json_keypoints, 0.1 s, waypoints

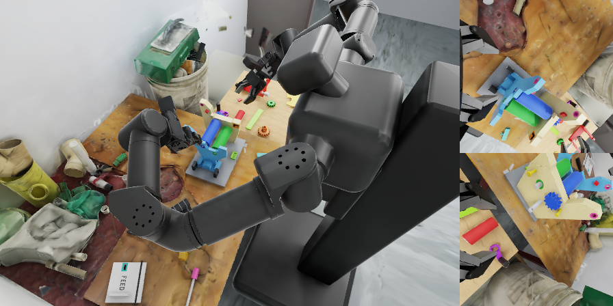R 368 -333 125, 43 56 -71, 80 -60 2, 70. L 398 68 221, 10 -38 -92, -72 -66 20, 70. Camera -1 540 1028, 25 -52 -82, -90 -44 0
{"right": {"points": [316.2, -399.9, 209.7, 332.2, -306.0, 124.1, 404.2, -359.6, 125.9]}, "left": {"points": [386.3, 113.8, 331.5, 365.6, 38.3, 230.0, 430.8, 98.0, 212.4]}}

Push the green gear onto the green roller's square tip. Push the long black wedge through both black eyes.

{"right": {"points": [311.4, -414.6, 209.4, 333.8, -325.7, 119.9, 398.9, -387.6, 119.8]}, "left": {"points": [372.8, 148.1, 320.5, 357.8, 75.2, 216.1, 413.1, 144.4, 198.8]}}
